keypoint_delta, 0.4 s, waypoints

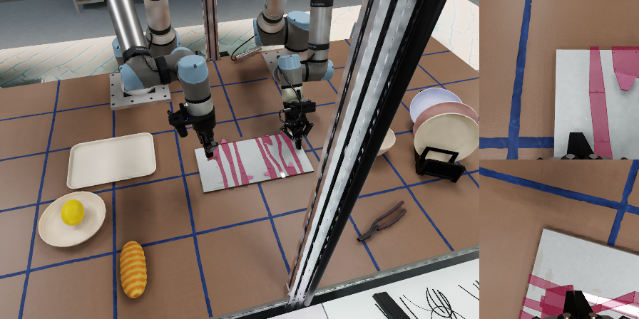R -99 797 735, 8 99 -12, -48 14 86, 2. L 217 895 863, 14 82 -56, -97 -1 -25, 0. Camera 918, 0 75 67, 100 0 0

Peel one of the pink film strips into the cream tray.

R501485505497500504501499496 L500500500496501500505501502
